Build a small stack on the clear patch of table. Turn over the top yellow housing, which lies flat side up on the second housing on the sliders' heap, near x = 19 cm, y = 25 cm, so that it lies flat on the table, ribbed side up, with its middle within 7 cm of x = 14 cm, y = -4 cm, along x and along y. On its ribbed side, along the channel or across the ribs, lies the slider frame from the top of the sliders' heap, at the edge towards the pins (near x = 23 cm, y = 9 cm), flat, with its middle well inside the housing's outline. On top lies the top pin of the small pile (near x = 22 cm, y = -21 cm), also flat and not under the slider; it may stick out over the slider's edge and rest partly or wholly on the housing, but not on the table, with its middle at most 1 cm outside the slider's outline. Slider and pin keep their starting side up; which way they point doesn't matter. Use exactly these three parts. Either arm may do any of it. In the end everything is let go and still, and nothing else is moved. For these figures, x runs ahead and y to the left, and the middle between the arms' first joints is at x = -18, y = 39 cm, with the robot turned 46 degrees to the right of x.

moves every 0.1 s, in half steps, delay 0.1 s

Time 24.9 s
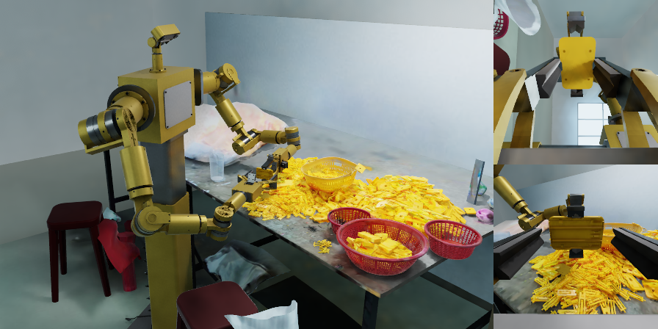C519 R521666700540498592592502460090e421665587 L518666696459501409500400499046e510667830

R502500506
R502500506
R502500506
R501500504
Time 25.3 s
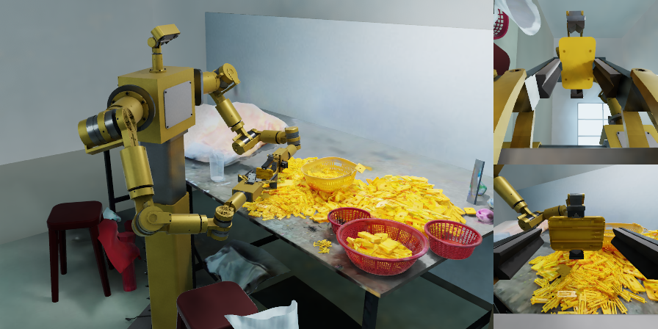C519 R521666701540498592592502460090e422665588 L518666696459501409500400499046e510667830

hold
R501498502500498500494
R501500502500498500494
R502498499500500500489
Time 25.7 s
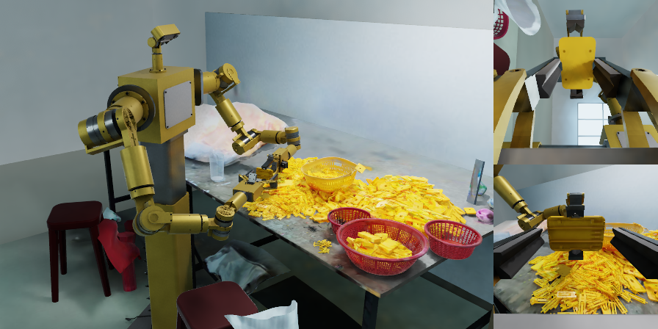C519 R522666701540498592592502460086e422665588 L518666696459501409500400499046e510667830

R500500500500500500489
R500500500500500500489
R500500500500500500489
R500500500500500500489
